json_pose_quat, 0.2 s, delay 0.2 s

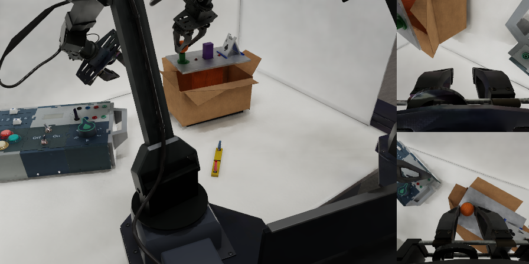R 496 80 235, 40 26 -88, 55 -84 0, 32. L 511 262 188, 52 -56 -65, -4 74 -67, 29. Camera -395 415 586, 76 -33 -56, -39 -92 0
{"right": {"position": [0.496, 0.080, 0.235], "rotation": [0.072, -0.929, -0.276, -0.236], "gripper": 0.032}, "left": {"position": [0.511, 0.262, 0.188], "rotation": [0.246, -0.114, 0.900, -0.340], "gripper": 0.029}}

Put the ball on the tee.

{"right": {"position": [0.499, 0.080, 0.244], "rotation": [0.076, -0.926, -0.274, -0.249], "gripper": 0.022}, "left": {"position": [0.512, 0.262, 0.188], "rotation": [0.246, -0.115, 0.900, -0.340], "gripper": 0.028}}
